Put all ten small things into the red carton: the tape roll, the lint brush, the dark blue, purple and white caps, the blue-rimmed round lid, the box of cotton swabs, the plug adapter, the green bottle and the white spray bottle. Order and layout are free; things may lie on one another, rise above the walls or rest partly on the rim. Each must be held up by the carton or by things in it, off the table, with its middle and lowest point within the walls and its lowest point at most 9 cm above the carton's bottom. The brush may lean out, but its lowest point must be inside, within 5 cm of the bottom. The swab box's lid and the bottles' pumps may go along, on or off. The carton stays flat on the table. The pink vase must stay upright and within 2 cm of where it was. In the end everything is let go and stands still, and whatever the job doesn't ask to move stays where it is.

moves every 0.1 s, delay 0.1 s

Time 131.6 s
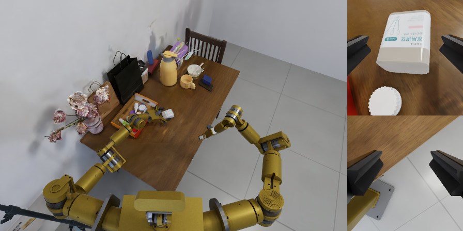C556 R555802404483595525592506539064e627745361 L490827468558563552553520417089e403766359

L500505500
L500502500500500500465
L500501500500500500465
L500500500500500500475
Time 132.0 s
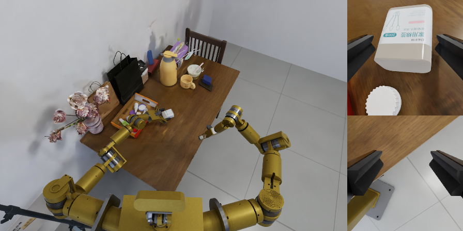C556 R555802404483595525592506539064e627745361 L490828469558563552553520418075e404766358

L500500500500500500485
L500500500500500500485
L500500500500500500485
L501494499
L502488498
L503478496
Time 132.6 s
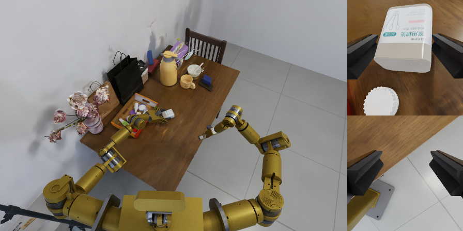C556 R555802404483595525592506539064e627745361 L491827468558563552553520417070e403766358

L503471495
L495465499500497500490
L488461502498495500490e485489509
L482460505498493499490e486486510
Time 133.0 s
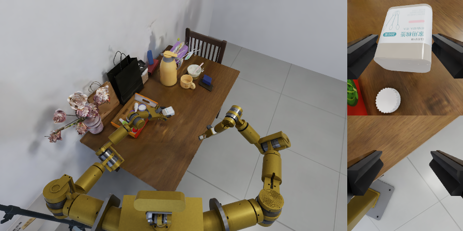C556 R555802404483595525592506539064e627745361 L490815466556564553555518419070e400765360

L477458509499491499490
L475459509498490499490
L474458510497490499490
L485475506498495500490
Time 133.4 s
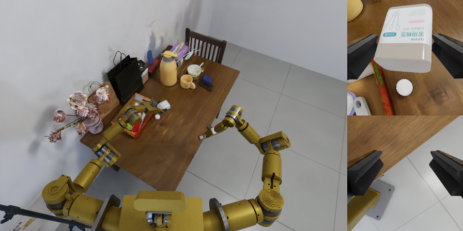C556 R555802404483595525592506539064e627745361 L481798469549566557566514426070e395760364

L497490503
hold
hold
hold
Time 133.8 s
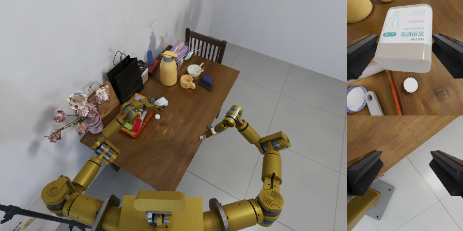C556 R555802404483595525592506539064e627745361 L478793471548566558569513429070e395756365

hold
L498501501500499500490e498503499
L492504503500496499490e496504499
L484508506498492499490e494504499
L475512509497489499490e494503500
L471513511498486499490e492504499
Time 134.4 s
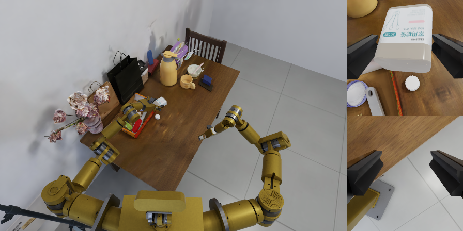C556 R555802404483595525592506539064e627745361 L474795472544567561575511434070e394757365

L467515512498484499490e491504499
L464514512498484498490e490504499
L462514511499483498490e489504499
L463513511500483498490e489504499
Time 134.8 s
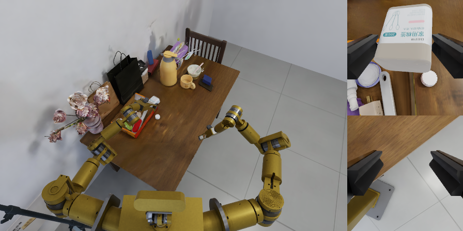C556 R555802404483595525592506539064e627745361 L460800478530567568589506455070e390759365

L465512509500484497490e490504499
L467510508501485497490e491504499
L471509507501488498490e492504499
L477507505501490498490e493503499
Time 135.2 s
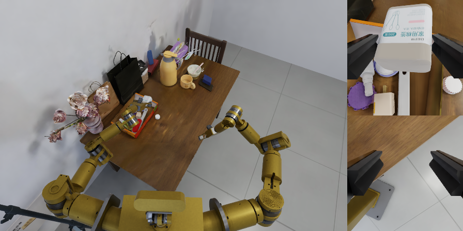C556 R555802404483595525592506539064e627745361 L446805483516566573597502477070e386760364

L483505503501492498490e495503499
L490504502501496499490e496502499
L496502501e498501500
hold
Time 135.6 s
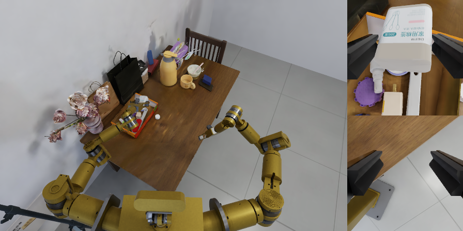C556 R555802404483595525592506539064e627745361 L440807484510565576599500487070e384761364

hold
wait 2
L500504500
L501509500
L501511500
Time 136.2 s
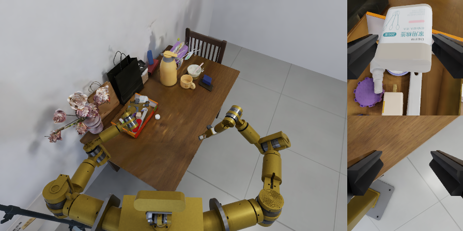C556 R555802404483595525592506539064e627745361 L440808484510564576599500487070e384762364

L500512499
L500512499
L500512499
L500512499
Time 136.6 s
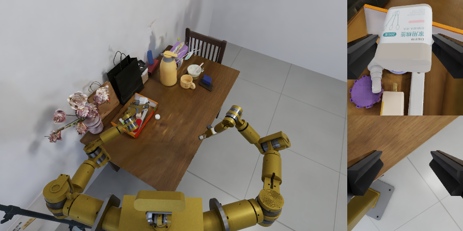C556 R555802404483595525592506539064e627745361 L439812484510564576599500487070e384764363

L500512500
L500511500
L500511499
L501511499
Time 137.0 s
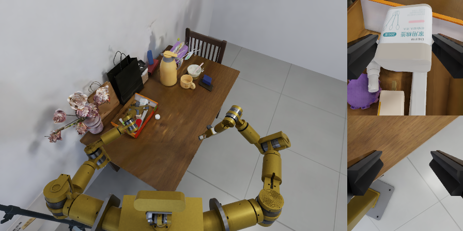C556 R555802404483595525592506539064e627745361 L439817484510564576599500487070e384765362

L501512499
L500510499
L500507500
L500503500500500500514
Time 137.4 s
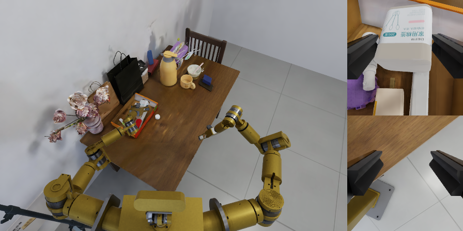C556 R555802404483595525592506539064e627745361 L439821484510564576599500487070e385767361

L501500500500500500513
L500500500500500500510
hold
hold
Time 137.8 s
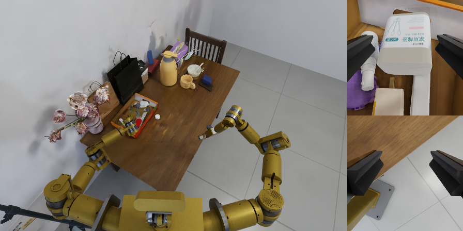C556 R555802404483595525592506539064e627745361 L439821484510564576599500487081e385767361

hold
hold
L500494500
L501488500
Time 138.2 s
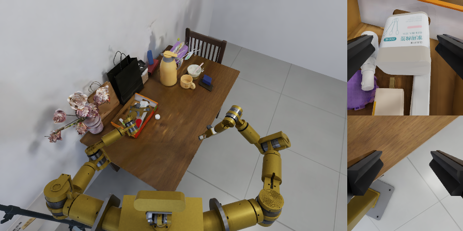C556 R555802404483595525592506539064e627745361 L439821484510565576599500487081e385767361

L500477501
L500468501
L503468500499501500482
L506473499499502500482
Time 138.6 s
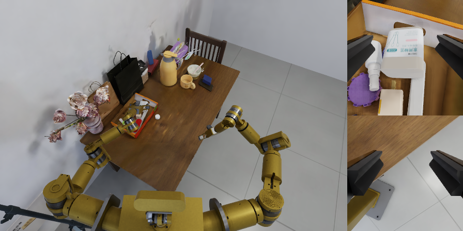C556 R555802404483595525592506539064e627745361 L440812483510565575599500487078e384764363

L505483500500501500488
L502494500
hold
hold
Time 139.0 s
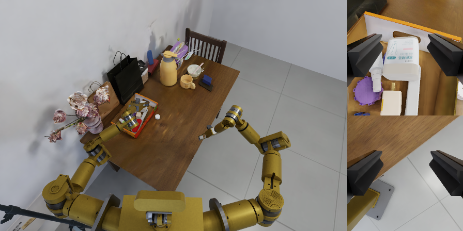C556 R555802404483595525592506539064e627745361 L441806483511566575599500486062e385760364

hold
L511503496499501501500e506499500
L537509483499501503500e525495500
L564510470500501506500e544491498
L574505464502502508500e555487494
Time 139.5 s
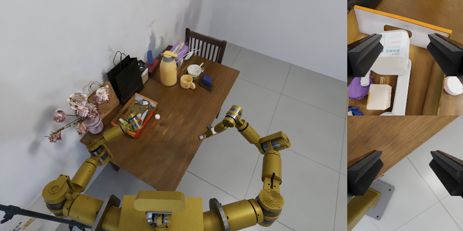C556 R555802404483595525592506539064e627745361 L450809478508567574599503486062e391759364

L567496467504502507500e551488491
L545494478504502505500e535491492
L520496490502501502500e515496496
L504498498
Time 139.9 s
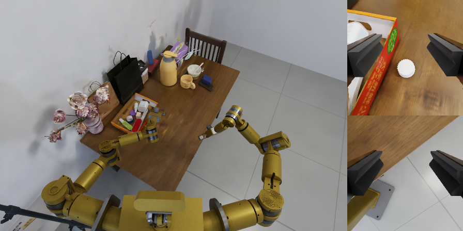C556 R555802404483595525592506539064e627745361 L472809466504564577598512484062e408755361

hold
hold
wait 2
L498516501e500507497
L495546501e499521492
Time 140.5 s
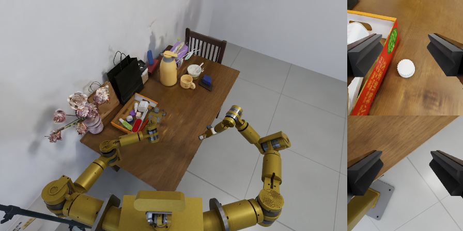C556 R555802404483595525592506539064e627745361 L472809467504564577598512485062e409755360

L493555499e499524490
L494532497e499513495
L497509498
hold
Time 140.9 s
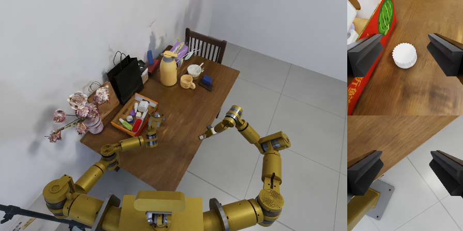C556 R555802404483595525592506539064e627745361 L471824467504564577598512485062e409761358

hold
hold
L500501500500500500489
L499503499500500500489
L499505500500500500492
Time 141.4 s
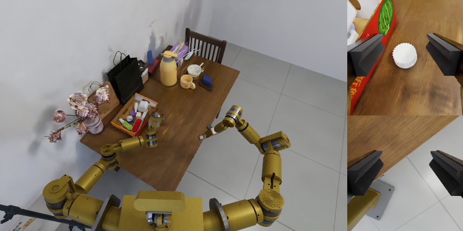C556 R555802404483595525592506539064e627745361 L470824467504564577598512485055e409762358

L499507500
L499508500
L499508500
L499507500
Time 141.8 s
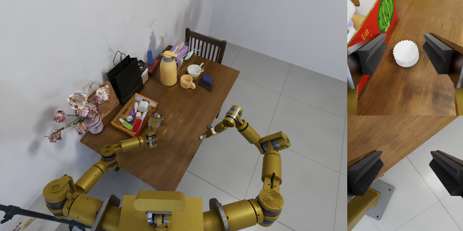C556 R555802404483595525592506539064e627745361 L470827467504564577598512485051e409763358

L499506499
L499503499500500500476
L500501500500500500476
L500500500500500500486
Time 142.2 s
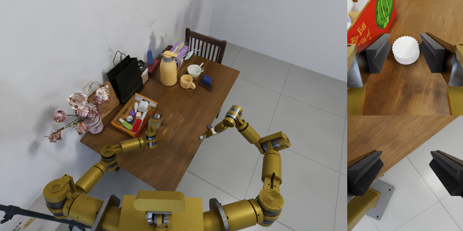C556 R555802404483595525592506539064e627745361 L470829467504564577598512485039e409763357

L500500500500500500490
L500500500500500500490
L500500500500500500490
L500495500
L501488500
L504477500
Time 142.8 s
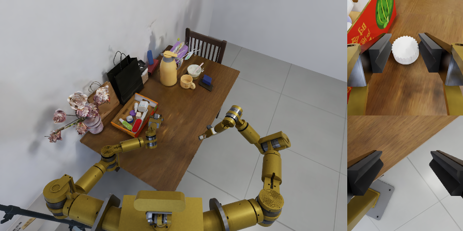C556 R555802404483595525592506539064e627745361 L470828466504564577598512485038e409763357

L505469500
L504463501
L502460501
L502458502
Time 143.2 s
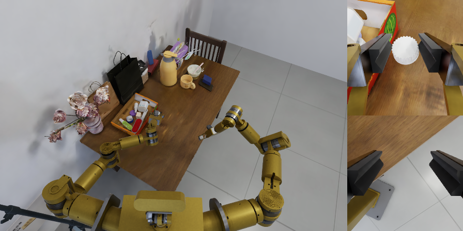C556 R555802404483595525592506539064e627745361 L471815466504564577598512485038e408757360

L501458502e498475509
L501458502e498474509
L500456503
L500473502
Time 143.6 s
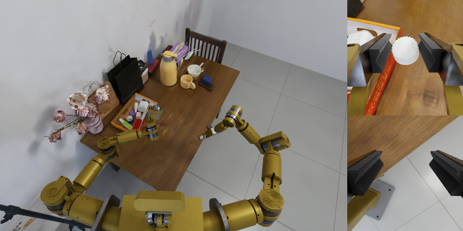C556 R555802404483595525592506539064e627745361 L471799466504564576598512485037e408748363

L501491501
hold
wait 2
L497506497498501500490e495503501
L487519490494503499490e481512503
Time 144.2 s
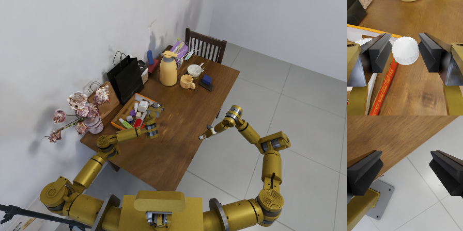C556 R555802404483595525592506539064e627745361 L471794466504564577598512485037e406746364

L474530483490505498490e464524503
L461532478488506496490e450532501
L448525478490505495490e441536496
L438513481493504495490e438535490
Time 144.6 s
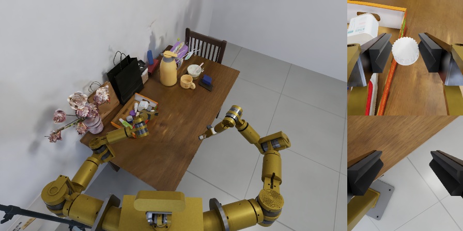C556 R555802404483595525592506539064e627745361 L460804458513574566596506474037e391755365

L437502484496503495490e442530486
L444497489499501497490e453523485
L461497495501500498490e470514489
L483499498e487506495
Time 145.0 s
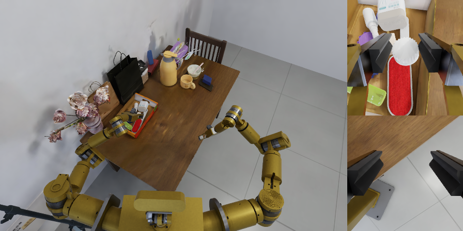C556 R555802404483595525592506539064e627745361 L437805453520576562595500470037e371766361

L495501499
hold
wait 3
L500504501
L500509501
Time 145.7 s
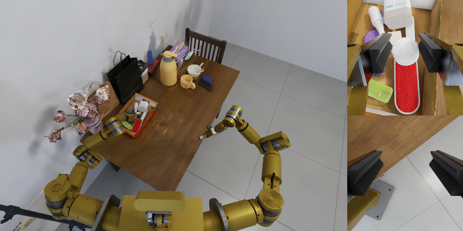C556 R555802404483595525592506539064e627745361 L434805453520575563595499470037e367768360

L500512500
L500512500
L499512500
L499512499
